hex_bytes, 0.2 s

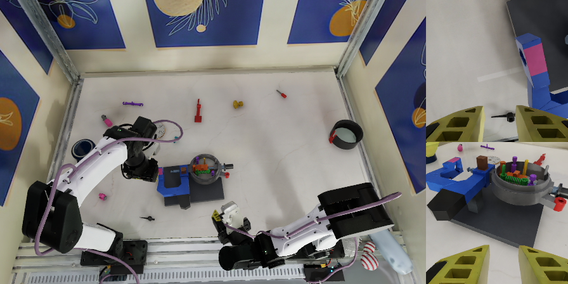R 13 884 276, -48 31 82, 86 -1 51, 22. L -223 872 383, 4 100 1, 98 -4 -21, 24. Camera 977, -1 86 51, 100 1 0

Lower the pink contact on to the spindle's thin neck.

800800800800800800C547B270F8288217FF63CB2B
